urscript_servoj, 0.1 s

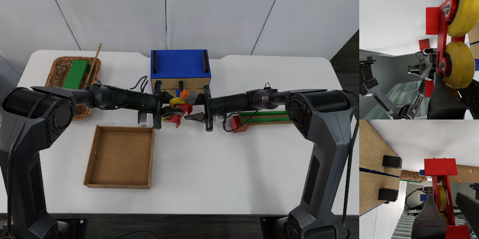R joints 8 129 -69 85 64 28, 376 -49 100, 6 93 -37, -99 1 -12, 44. L joints -17 128 -70 -93 61 -31, 369 -12 132, 5 -93 -36, 99 0 13, 27. Camera 0 10 733, 47 -4 -88, -2 -100 3
servoj([0.1426, 2.2541, -1.1984, 1.4884, 1.1202, 0.4863]) # right
rq_move(141) # right
servoj([-0.3013, 2.2289, -1.2294, -1.6296, 1.0614, -0.5401]) # left
rq_move(185) # left

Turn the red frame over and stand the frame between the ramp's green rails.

servoj([0.1717, 2.2779, -1.2090, 1.5181, 1.1037, 0.4712]) # right
rq_move(140) # right
rq_move(255) # left
